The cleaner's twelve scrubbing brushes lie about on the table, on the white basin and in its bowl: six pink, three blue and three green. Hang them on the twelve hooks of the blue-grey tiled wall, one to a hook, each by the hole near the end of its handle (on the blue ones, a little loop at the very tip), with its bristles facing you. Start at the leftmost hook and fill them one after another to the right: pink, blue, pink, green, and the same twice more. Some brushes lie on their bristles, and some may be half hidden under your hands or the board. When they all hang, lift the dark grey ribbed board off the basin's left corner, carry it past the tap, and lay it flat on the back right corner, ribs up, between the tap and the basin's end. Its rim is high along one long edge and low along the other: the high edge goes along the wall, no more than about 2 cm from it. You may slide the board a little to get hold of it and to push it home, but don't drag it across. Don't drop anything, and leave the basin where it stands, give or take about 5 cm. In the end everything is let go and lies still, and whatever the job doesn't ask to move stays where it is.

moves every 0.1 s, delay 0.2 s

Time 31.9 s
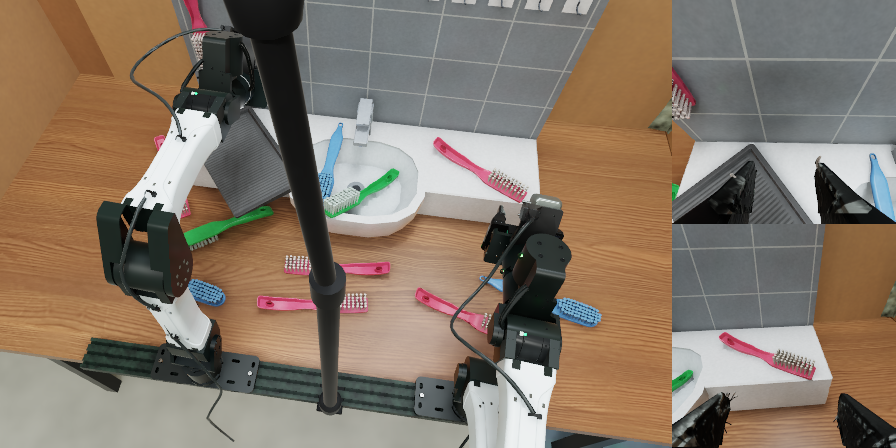C559 R580673361523526594597502475057 L463671434512553584599504484038

L522518491483498501500
L519513495488498500500
L523514495488499500500
L523518491484499500500
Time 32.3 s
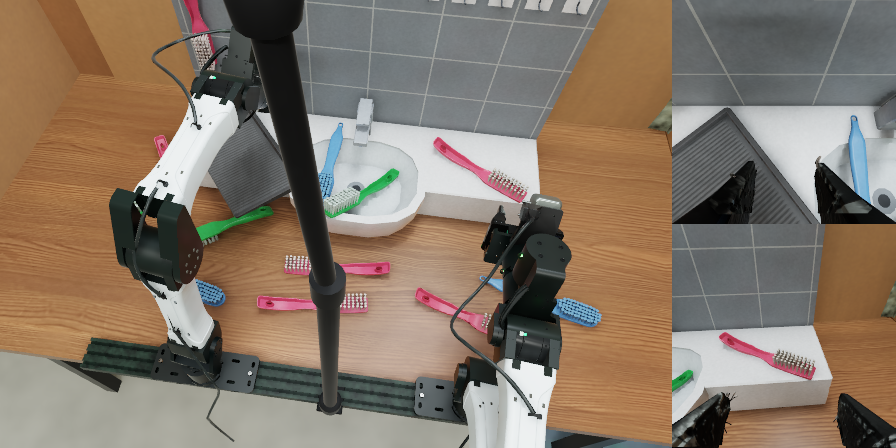C559 R580673361523526594597502475057 L471677429512569571598502481038

L520514494488499500500
L523517494487499500500
L526519490483499500500
L523515494487499500500
